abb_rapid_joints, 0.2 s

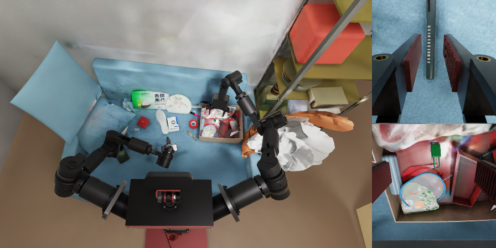R joints -40 59 76 -76 50 110 44, 560 -269 206, 3 0 -100, -16 -99 0, 85. L joints 27 94 -9 -85 -36 93 -120, 376 51 60, 41 6 -91, 18 -98 1, 24. Camera -178 -43 1491, 46 -1 -89, 0 -100 2
T_ROB_R: MoveAbsJ [-39.8,59.2,76.0,-75.6,50.4,110.3,44.2], vmax, fine, tool0;
T_ROB_R: g_MoveTo 84.8;
T_ROB_L: MoveAbsJ [26.9,93.8,-9.1,-85.0,-35.6,93.2,-119.9], vmax, fine, tool0;
T_ROB_L: g_MoveTo 24.4;

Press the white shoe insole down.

T_ROB_R: MoveAbsJ [-39.7,59.3,76.0,-75.6,50.4,110.4,44.4], vmax, fine, tool0;
T_ROB_R: g_MoveTo 85.5;
T_ROB_L: MoveAbsJ [26.8,93.8,-9.1,-85.1,-35.5,93.3,-119.9], vmax, fine, tool0;
T_ROB_L: g_MoveTo 25.7;
